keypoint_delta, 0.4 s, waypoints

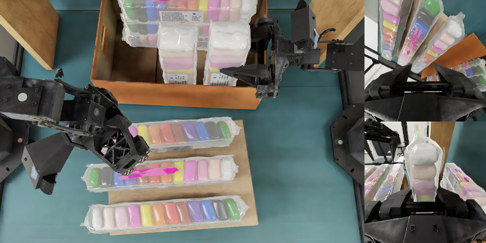R 78 583 288, -99 15 6, 6 0 100, 40. L -91 559 123, 35 94 -1, -56 22 80, 63. Camera 795, -1 96 27, 100 1 0

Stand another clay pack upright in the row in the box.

R500500500503501539498501460 L523530377522490525450521484
